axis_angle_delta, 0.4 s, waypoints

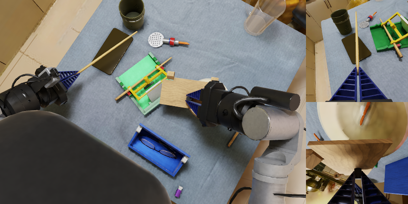R 346 -73 121, 7 57 -82, -86 -38 -33, 15. L 239 267 85, 83 -26 -49, -38 -91 -18, 7. Camera 167 -56 904, 14 9 -99, 52 -85 0

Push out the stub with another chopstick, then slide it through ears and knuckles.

right position: -4.2 0.3 -1.8; rotation: -0.13 0.59 -0.79 7.7; gripper: 0.0
left position: 1.8 -2.9 1.9; rotation: 0.37 -0.37 -0.85 13.2; gripper: 0.0
